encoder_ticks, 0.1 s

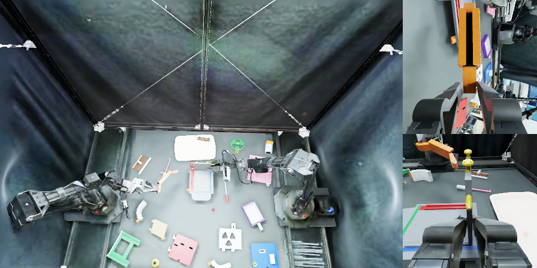R joints -39 19 45 -48 -52 22, 173 -38 85, 0 94 -33, 100 -1 -3, 6. L joints 42 -39 76 91 -44 28, 40 205 151, -13 -88 -45, -6 -45 89, 17. Camera -212 12 1254, 44 -1 -90, 2 -100 2
1609,2260,2563,1502,1451,2299,6,2522,1602,2918,3081,1551,2362,17

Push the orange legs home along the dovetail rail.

1610,2264,2566,1495,1465,2303,0,2521,1605,2865,3215,1556,2376,0
